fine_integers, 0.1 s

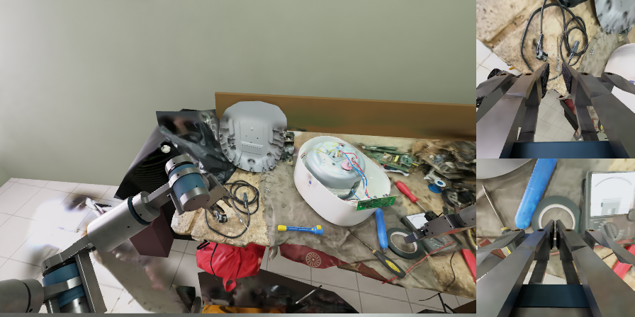R 439 -610 53, 23 3 -97, 15 -99 0, 4. L 512 42 141, 35 -23 -91, 48 -79 38, 23. Base. Camera 51 0 808, 73 0 -68, 0 -100 0
43944,-60956,5325,-30937,-2411,-3728,352,51210,4212,14086,26707,8068,3899,2337,0,0,0

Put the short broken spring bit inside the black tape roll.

44359,-61066,4963,-30915,-2406,-3806,20,51211,4185,14091,26696,8066,3907,2500,0,0,-1
